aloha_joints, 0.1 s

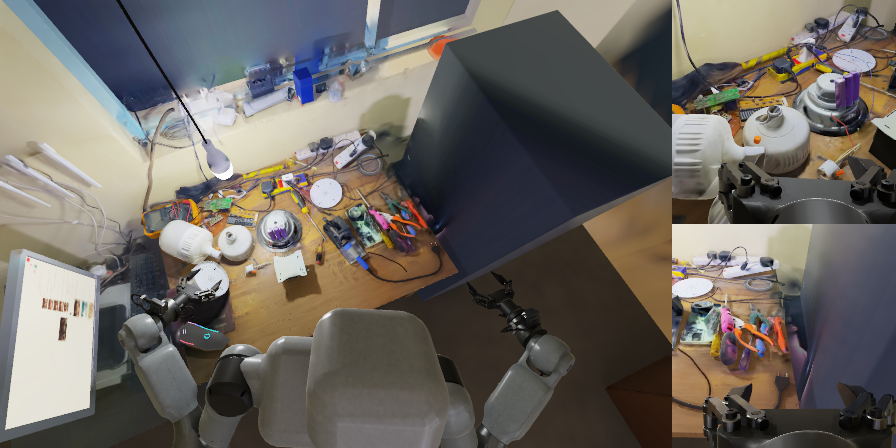R joints 79 -67 -86 117 10 -28 -72, 315 -464 232, 76 28 -58, 41 -91 10, 89. L joints 97 -68 -89 -115 -5 30 72, 287 453 197, 74 -30 -61, -37 -93 1, 89. Camera 64 10 1311, 36 1 -93, 5 -100 0
[1.701, -1.187, -1.549, -2.009, -0.081, 0.524, 1.258, 1.00, 1.378, -1.169, -1.506, 2.044, 0.179, -0.486, -1.258, 1.00]

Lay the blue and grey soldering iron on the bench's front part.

[1.701, -1.187, -1.549, -2.009, -0.081, 0.524, 1.258, 1.00, 1.320, -1.019, -1.545, 2.057, 0.265, -0.458, -1.135, 1.00]
